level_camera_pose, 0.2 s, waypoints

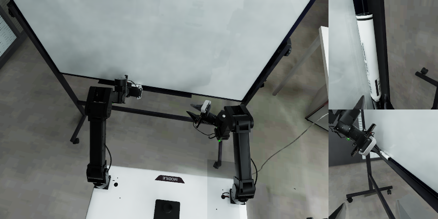R 165 972 581, -87 -2 48, 48 2 87, 45. L -207 1018 763, 7 64 77, -18 76 -62, 20. Camera 980, 2 86 51, 100 -2 0
R541743395413498548548502587045 L448754441507564577482576438020

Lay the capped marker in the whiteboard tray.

R541743395413498548548501587045 L445747433508563577482577439019
